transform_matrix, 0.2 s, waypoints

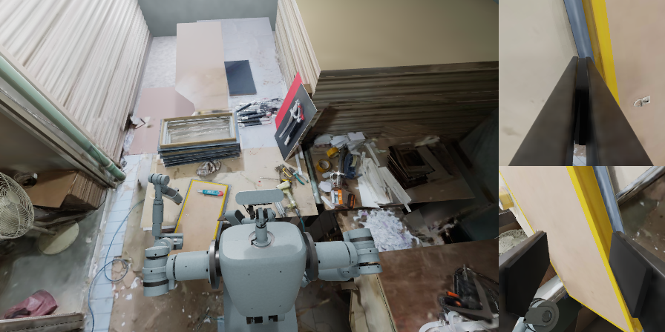R 266 183 100, 23 70 -68, -52 -50 -69, 51. L 418 462 71, -6 -15 -99, -50 -85 16, 0. Camera -104 47 1375, 50 -3 -87, -7 -100 -1
right matrix: 0.822 -0.522 0.229 0.266 -0.512 -0.500 0.698 0.183 -0.250 -0.691 -0.678 0.100; gripper: 0.051
left matrix: 0.862 -0.503 -0.062 0.418 -0.507 -0.849 -0.149 0.462 0.022 0.160 -0.987 0.071; gripper: 0.000

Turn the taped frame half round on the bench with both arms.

right matrix: 0.812 -0.537 0.228 0.250 -0.513 -0.470 0.718 0.208 -0.279 -0.700 -0.657 0.092
left matrix: 0.883 -0.463 -0.072 0.416 -0.469 -0.873 -0.135 0.469 0.000 0.153 -0.988 0.068
